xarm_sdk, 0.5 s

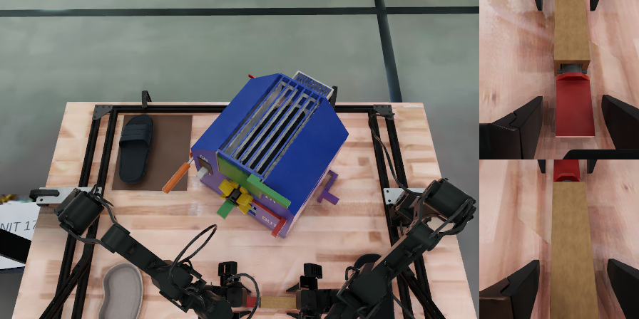R -235 -128 20, 3 69 -72, 100 -3 1, 50. L -234 -13 20, -2 -71 -70, -100 3 0, 43. Camera -299 -2 1020, 43 1 -90, 1 -100 -1
right.set_servo_cartesian([-234.8, -127.9, 20.2, 179.1, -44.0, 88.7])
right.set_gripper_position(527)
left.set_servo_cartesian([-234.0, -12.7, 20.4, 179.9, -45.6, -91.4])
left.set_gripper_position(463)

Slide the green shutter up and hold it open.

right.set_servo_cartesian([-237.4, -158.1, 64.0, 179.4, -44.3, 88.1])
right.set_gripper_position(533)
left.set_servo_cartesian([-233.9, 13.2, 63.0, 179.7, -45.3, -91.1])
left.set_gripper_position(429)
